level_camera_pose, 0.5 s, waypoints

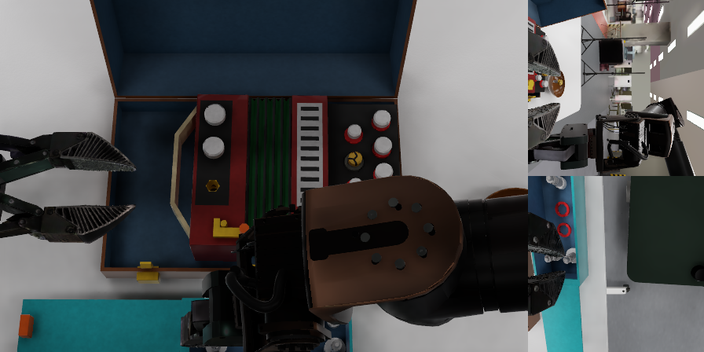R -58 792 131, -28 96 -1, -96 -28 -4, 18. L -129 647 237, 100 0 -2, -2 -1 -100, 33. Camera 861, -1 93 36, 100 1 0
R486698283472596499404472496018 L468662309600500498498499400033

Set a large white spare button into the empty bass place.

R486705283471596499404471495018 L468662309600500499499499400033
